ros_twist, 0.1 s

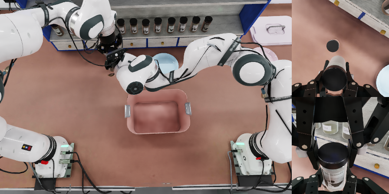R 477 204 180, 77 39 -50, 45 -89 1, 44. L 472 201 227, 0 0 -100, 53 -85 0, 46. Camera -88 27 1045, 35 0 -94, -1 -100 -1

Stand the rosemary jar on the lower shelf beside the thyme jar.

right_twist: {linear: {x: 0.007, y: -0.006, z: -0.003}, angular: {x: 0.01, y: -0.01, z: -0.02}}
right_gripper: {position: 0.004}
left_twist: {linear: {x: -0.011, y: 0.001, z: -0.002}, angular: {x: -0.02, y: 0.00, z: -0.08}}
left_gripper: {position: 0.063}
